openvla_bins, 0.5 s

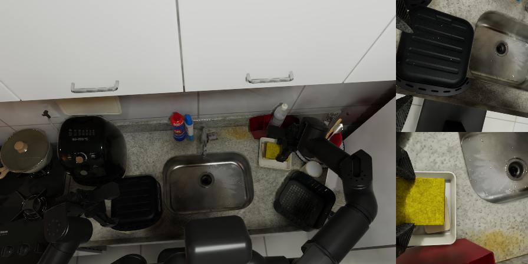R 375 94 1366, -17 38 91, 17 -90 41, 65. L -312 290 1117, 32 30 90, 32 86 -40, 90. Camera 1377, 0 -42 -91

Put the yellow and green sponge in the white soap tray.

130 127 135 128 128 129 144 128 128 128 128 128 128 243
